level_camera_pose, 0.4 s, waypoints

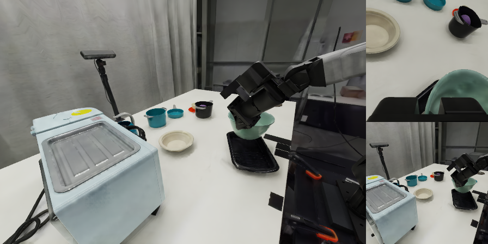R 200 265 451, -30 68 67, 71 -32 63, 3. Camera 388, -2 46 89, 100 5 0
R550566363470568567571468563003

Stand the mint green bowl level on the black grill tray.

R548571353475568569575468558000
